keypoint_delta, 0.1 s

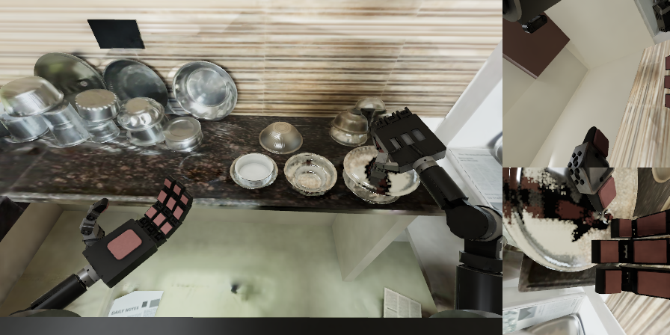R 402 539 517, -57 64 51, 63 -5 77, 5, tips -24 93 158, -23 119 147, -37 112 100, -33 131 76. L -313 481 316, -22 -39 90, -97 18 -16, 117, tips -32 -93 163, 55 -218 212, 50 -244 186, 47 -261 153. Base. Camera 685, 0 75 66, 100 1 0

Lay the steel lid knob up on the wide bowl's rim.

R501504500500494505494495498t500500500i500501501m500500500r500500500 L500500500504499500495501499t500500499i501500500m500500500r500500500 B500500500
